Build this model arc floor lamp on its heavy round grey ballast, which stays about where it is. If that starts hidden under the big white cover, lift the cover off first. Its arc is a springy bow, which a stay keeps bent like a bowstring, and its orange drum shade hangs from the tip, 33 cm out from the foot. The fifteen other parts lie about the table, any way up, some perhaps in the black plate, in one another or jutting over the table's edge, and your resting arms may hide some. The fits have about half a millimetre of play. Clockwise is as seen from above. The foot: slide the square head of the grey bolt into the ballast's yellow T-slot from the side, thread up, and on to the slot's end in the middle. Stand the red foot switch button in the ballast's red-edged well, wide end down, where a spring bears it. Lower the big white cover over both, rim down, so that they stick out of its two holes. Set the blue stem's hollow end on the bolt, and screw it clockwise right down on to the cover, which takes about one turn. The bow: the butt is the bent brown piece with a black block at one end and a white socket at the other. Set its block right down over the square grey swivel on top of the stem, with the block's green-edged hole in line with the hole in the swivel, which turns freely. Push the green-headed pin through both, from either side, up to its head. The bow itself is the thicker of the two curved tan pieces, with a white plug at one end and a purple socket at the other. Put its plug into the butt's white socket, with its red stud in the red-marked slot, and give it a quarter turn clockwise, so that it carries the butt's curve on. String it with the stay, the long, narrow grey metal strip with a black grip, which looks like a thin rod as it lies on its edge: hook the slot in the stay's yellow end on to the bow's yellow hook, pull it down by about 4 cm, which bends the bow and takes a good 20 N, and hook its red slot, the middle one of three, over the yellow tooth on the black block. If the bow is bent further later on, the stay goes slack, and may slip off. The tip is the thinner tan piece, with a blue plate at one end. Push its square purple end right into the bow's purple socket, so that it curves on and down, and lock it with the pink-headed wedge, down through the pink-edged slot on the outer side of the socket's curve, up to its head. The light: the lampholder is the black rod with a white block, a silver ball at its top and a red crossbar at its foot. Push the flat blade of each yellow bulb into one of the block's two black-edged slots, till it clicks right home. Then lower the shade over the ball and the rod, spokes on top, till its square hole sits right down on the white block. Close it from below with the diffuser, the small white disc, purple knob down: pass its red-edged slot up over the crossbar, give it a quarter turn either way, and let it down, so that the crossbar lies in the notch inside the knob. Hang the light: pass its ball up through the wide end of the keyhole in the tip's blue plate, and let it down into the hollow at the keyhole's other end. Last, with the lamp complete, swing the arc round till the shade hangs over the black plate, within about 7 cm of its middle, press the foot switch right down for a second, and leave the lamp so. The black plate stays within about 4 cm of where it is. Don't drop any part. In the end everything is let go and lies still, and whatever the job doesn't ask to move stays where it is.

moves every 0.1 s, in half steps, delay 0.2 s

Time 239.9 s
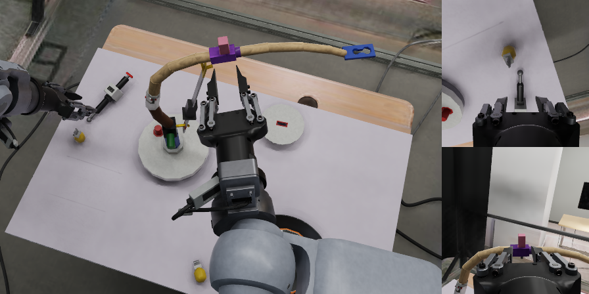C567 R502646342493518598599487510032e594648250 L425735375533587537424501566046e392595296

L513540517
L508532517
L510528514
L504520509
L506512507
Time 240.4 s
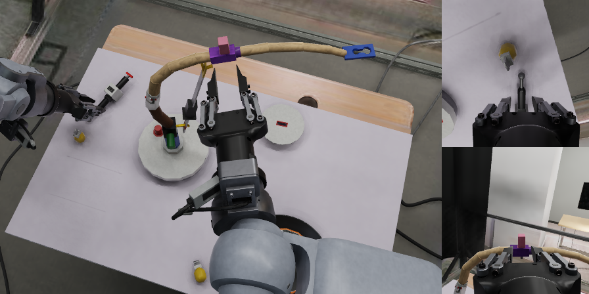C567 R502646342493518598599487510032e594648251 L428744379533587537425501566036e398602301

L501504506502500501464
L503502503502500500464
L502500500500500500476
L502500500500500500487
L500500500500500500487
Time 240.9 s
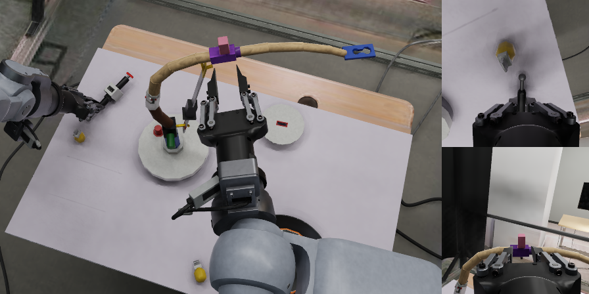C567 R502646342493518598599487510032e597647249 L429746380533586538425500566014e399602301

L500500500500500500487
R501498477500486502510 L501476498
R499498455503474503510 L501452498
R499496445505466505507 L499430496500502502490
R489496441503462505500 L499424488499506506490
R487492448505460503500 L502412465499516515490
R476490452505458505500 L503402444499524523490
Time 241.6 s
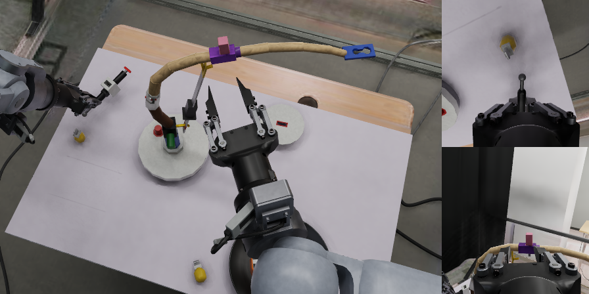C567 R501645333469515594594490532041e609642237 L428734378532588536426499567014e395592297

R478494452503456505500e550468426 L505392427500532527490
R479496448504454507500e541472426 L507388418501538531490
R479500449504454509500 L507386418501540531490
R475506449506454509500 L509382420501540529490
R463508458508454508500 L510378425503542528490e539376433
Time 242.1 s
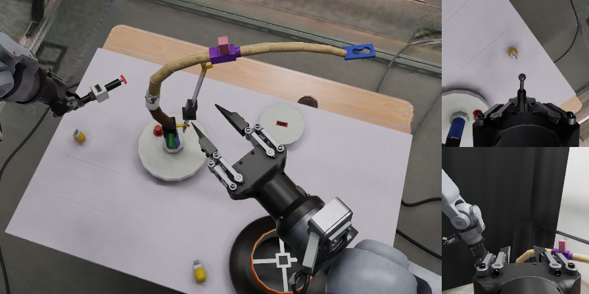C567 R493643319431507572572493569041e621634222 L427708361517594529452482586014e392567285

R453510466509454510500 L513378429505544530490e552378427
R469508485504472507500 L522378437505544530490
R492510500500492502500 L531380441503542530490
L547382447504540532490
R497500497 L558384453504538534490
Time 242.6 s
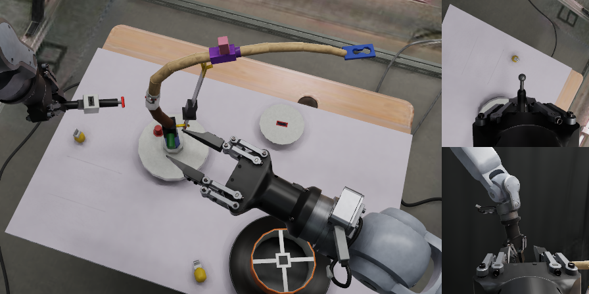C567 R485644312413499549549492587041e622633221 L432677344502596528495472596014e404539267

L570388452504538534490
L575392453504538532490
L577396452506540532490
L577398454508538531490
L568414458508534525490e511486436
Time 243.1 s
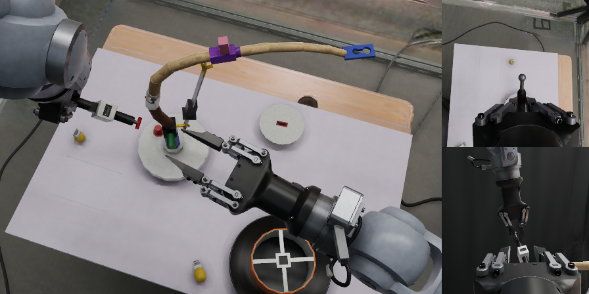C567 R485644312413499549549492587041e621633222 L448648332483593533534474590014e423522247

L557426465507530521490e481498455
L545450472505520511490
L531464484506514507490
L511482493503506503490e485504498
L504494499e482504509
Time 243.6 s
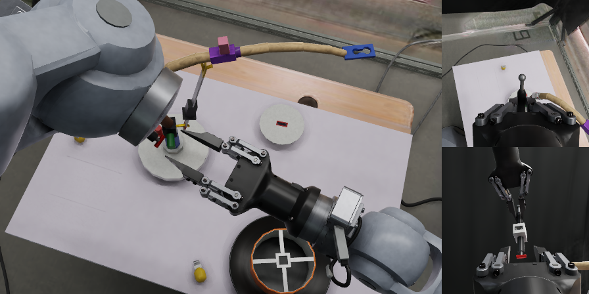C567 R485644312413499549549492587041e621633222 L461632323477588541557478579014e427519235

hold
hold
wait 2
R483502508500500498494
R466502514497500497494
R462500520
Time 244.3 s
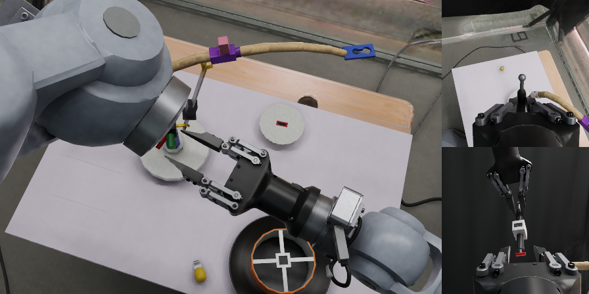C567 R483644312413499548548492587040e621634223 L462631323477588542558478579014e425519235

R466498521
R474500519
R479502515
R487502514
R490502511
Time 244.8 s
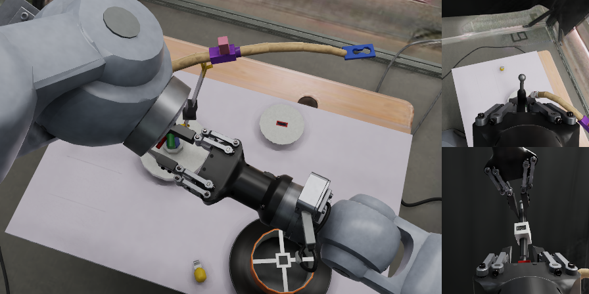C567 R475644316412500548548493587036e617636231 L462631323477588542558478579014e425519235

R496502509502500500464
R499502506502500500464
R501502504500500500476
R500500500500500500487
R500500500500500500487
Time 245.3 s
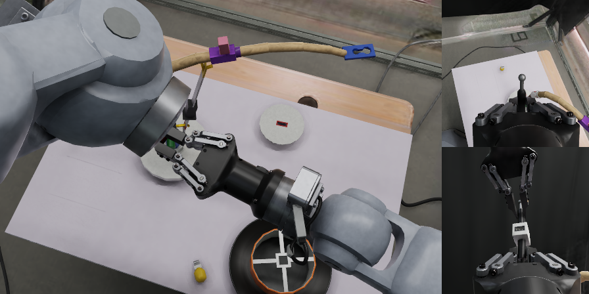C567 R474644317412500548548492587015e615636233 L462631323477588542558478579014e425519235

R500502500500500498487
L500500500500500500515
L500500500500500500515
L500500500500500500512e478508518
Le472510521
L506490492
L507478488
